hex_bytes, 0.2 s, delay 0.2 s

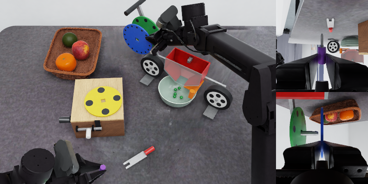R 44 541 671, -73 46 51, -57 1 -82, 5. L -89 646 262, 80 46 39, -44 1 90, 14. Camera 753, 1 78 63, 100 -1 0

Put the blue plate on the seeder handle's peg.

7F77BE80180180180DFFF800800800800800800FFF
